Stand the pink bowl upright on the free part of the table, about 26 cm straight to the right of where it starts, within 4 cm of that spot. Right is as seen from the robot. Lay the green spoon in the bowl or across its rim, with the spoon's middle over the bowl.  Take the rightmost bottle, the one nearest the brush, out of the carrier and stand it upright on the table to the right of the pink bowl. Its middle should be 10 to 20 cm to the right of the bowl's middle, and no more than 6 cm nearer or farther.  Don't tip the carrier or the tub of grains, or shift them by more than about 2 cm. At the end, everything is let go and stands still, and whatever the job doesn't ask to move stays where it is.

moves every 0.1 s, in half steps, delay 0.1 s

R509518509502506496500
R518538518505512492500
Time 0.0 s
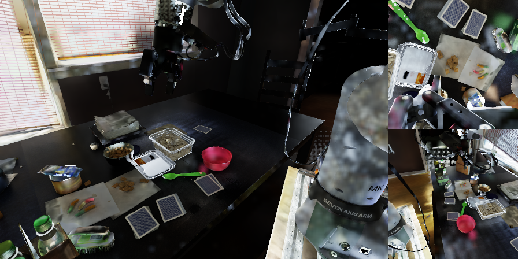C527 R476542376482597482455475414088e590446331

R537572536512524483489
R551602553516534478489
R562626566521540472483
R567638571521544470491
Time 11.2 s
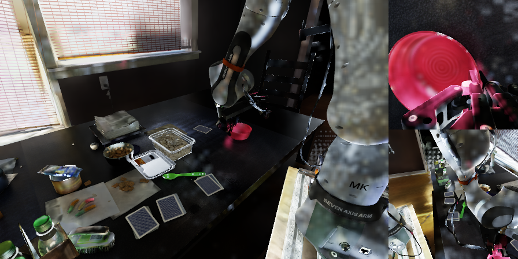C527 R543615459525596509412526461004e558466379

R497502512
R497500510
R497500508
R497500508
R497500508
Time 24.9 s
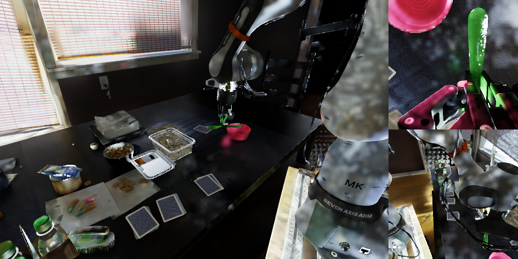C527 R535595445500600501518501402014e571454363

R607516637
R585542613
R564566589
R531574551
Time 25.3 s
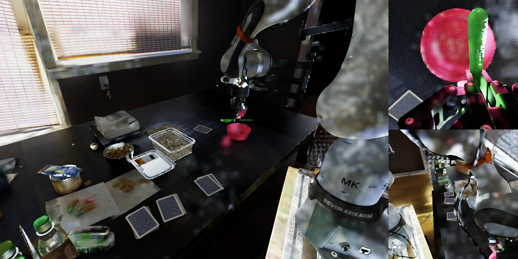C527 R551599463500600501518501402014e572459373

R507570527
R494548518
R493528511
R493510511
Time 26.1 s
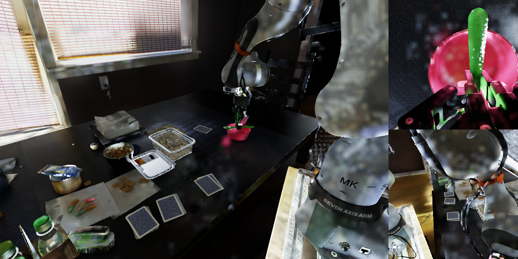C527 R553609465501600499518498402014e571465382

R493500505
R493500505
R494500503
R496500502
hold
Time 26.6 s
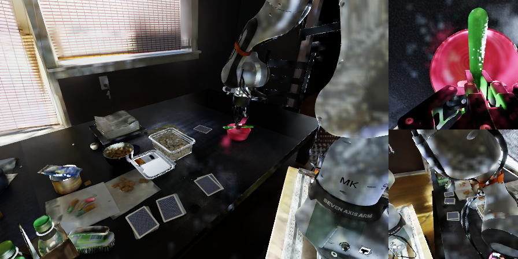C527 R552609466500600500519499402014e571465382

hold
hold
hold
R500500500500500500522
R500500500500500500522
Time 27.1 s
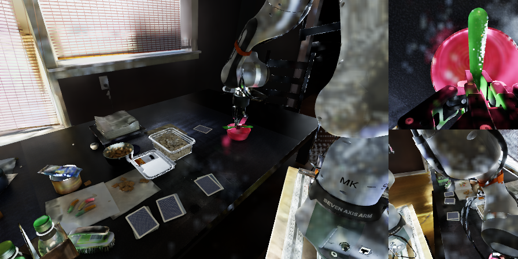C527 R552609466500600500519500402014e571465382

R500500500500500500522
R500500500500500500513
hold
hold
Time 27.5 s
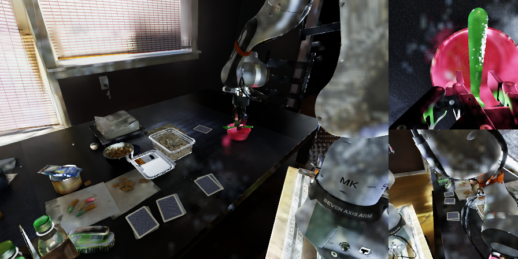C527 R552609466500600500519500402036e571465381

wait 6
R498476498
R498452498
R477418470500498498500
R458390440498494498500
R430394395498490496500
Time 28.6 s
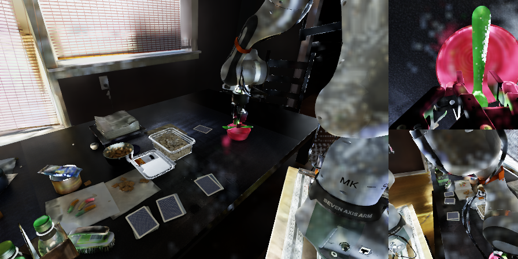C527 R549603467499600501521501402036e571462377

R414408359499488494500
R408428334499486492500
R409440324499486492500
R413444327501486492506
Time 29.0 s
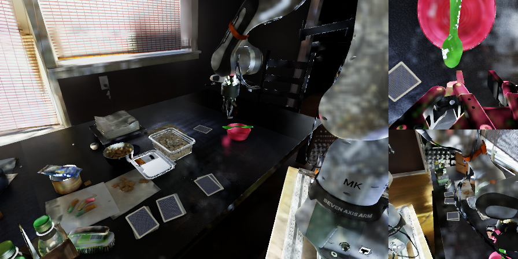C527 R532592449500600501529501404036e570455364

R418444331501486492506
R422444335503488490506
R424444340503488490500
R423446344503488490500
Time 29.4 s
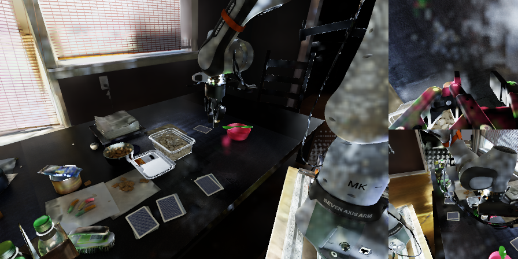C527 R514586427502600501537501407043e571450352

R425448346503488490500
R425450350505488490500
R424452352505488490500
R424456356505488490505
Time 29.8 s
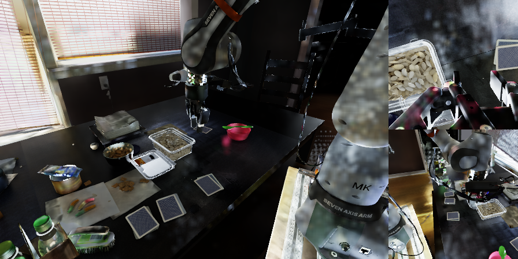C527 R495579401503600502547501411044e572448341

R426458358505488490505
R423460362505488490505
R417460367505490492500
R413462369505490492500
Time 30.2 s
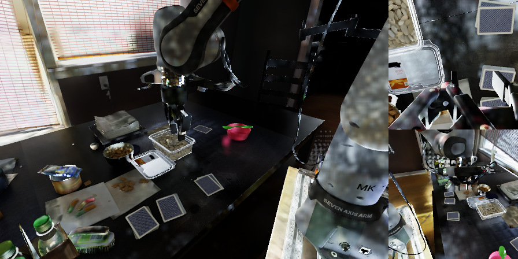C527 R479574379504600504554501416049e571447336

R408466370505488490500
R404474372505488490500
R400482375505486488500
R396488377505488488506
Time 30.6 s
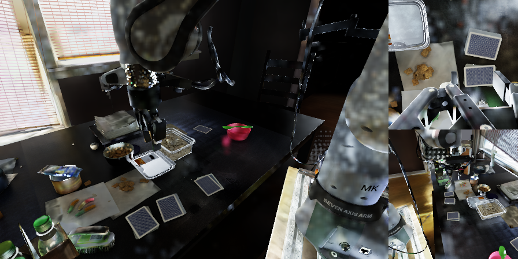C527 R464569357505600506562502422050e565448335

R393492379505488488506
R389494380505488488506
R387494380507488489500
R385496382507488489500
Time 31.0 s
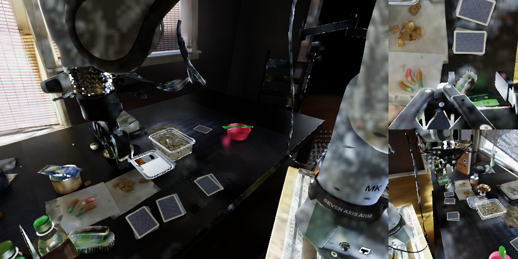C527 R450568338506600507568501427057e555451336

R383498380507488491500
R389510388507490491500
R393520399507492491500
R415526427507494491500
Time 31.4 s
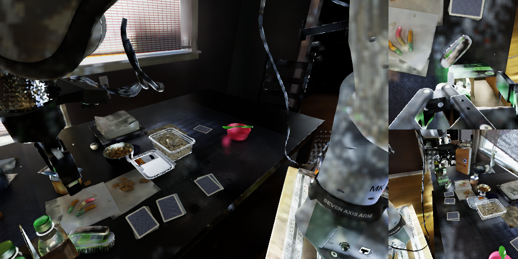C527 R434567318508599508574500433057e541458337

R433526451507498493500
R458518482509500495500
R476508502509504495500
R489500513510504497500
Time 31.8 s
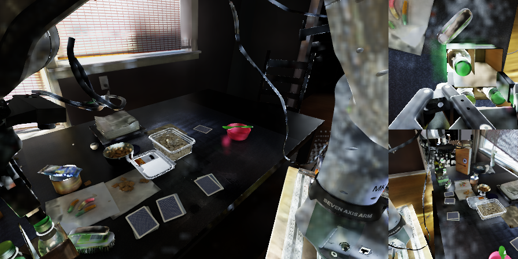C527 R426572310509599507576497435057e531465337

R496494516510504497500
R500494516510504497500
R503494514510504497500
R501496510508504499500
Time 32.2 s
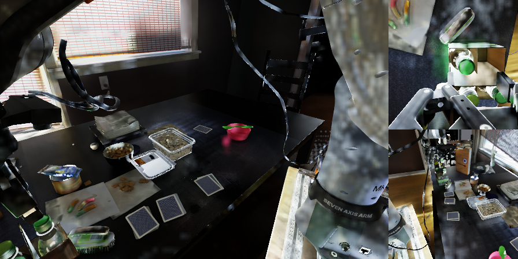C527 R426571311510599510576498435057e530466337

R499500506506502499500
R500502504
R500502504
hold
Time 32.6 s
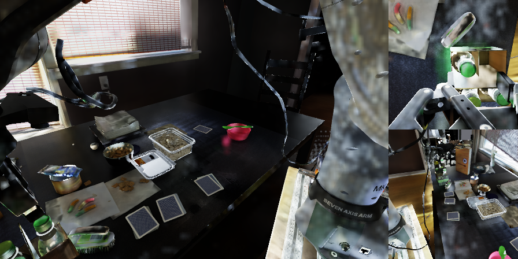C527 R426571311511599512575499434057e530466336

hold
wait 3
R500522500
R500544500
R498568502500496502495
